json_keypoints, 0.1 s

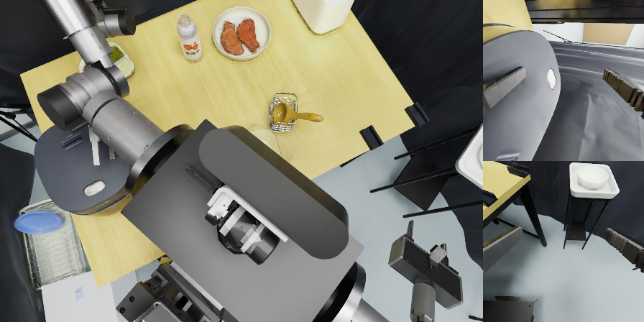R 313 -398 126, 78 1 -62, 3 -100 2, 92. L -82 370 253, -70 -61 -37, -24 -29 93, 91. Camera -1 0 973, 17 14 -97, 64 -77 0
{"right": {"points": [219.3, -398.6, 200.6, 311.4, -341.6, 124.4, 314.7, -453.6, 127.0]}, "left": {"points": [2.9, 442.7, 297.7, -94.9, 353.8, 304.9, -68.4, 386.2, 201.6]}}

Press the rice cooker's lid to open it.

{"right": {"points": [221.3, -397.7, 201.6, 313.4, -340.7, 125.5, 316.7, -452.6, 127.9]}, "left": {"points": [3.1, 441.9, 297.0, -95.3, 353.4, 303.0, -67.8, 386.8, 199.7]}}
